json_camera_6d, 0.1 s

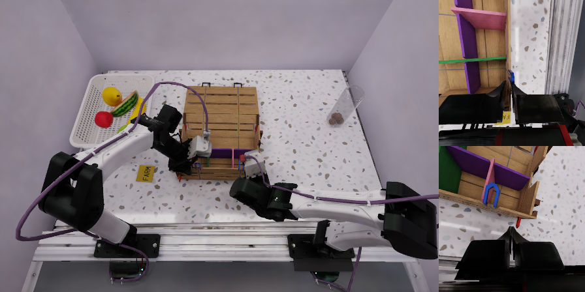R 120 124 832, -5 -35 94, 95 -30 -6, 0. L -96 78 837, 61 49 62, -1 79 -61, 12. Camera 850, 0 -50 -87
{"right": {"position": [0.120, 0.124, 0.832], "rotation": [-0.299, -0.889, -0.347, 0.953, -0.297, -0.060], "gripper": 0.000}, "left": {"position": [-0.096, 0.078, 0.837], "rotation": [0.789, -0.370, -0.491, -0.009, 0.792, -0.610], "gripper": 0.012}}

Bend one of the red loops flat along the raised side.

{"right": {"position": [0.114, 0.127, 0.843], "rotation": [-0.274, -0.892, -0.361, 0.959, -0.280, -0.035], "gripper": 0.000}, "left": {"position": [-0.094, 0.069, 0.828], "rotation": [0.763, -0.386, -0.520, -0.015, 0.792, -0.610], "gripper": 0.012}}
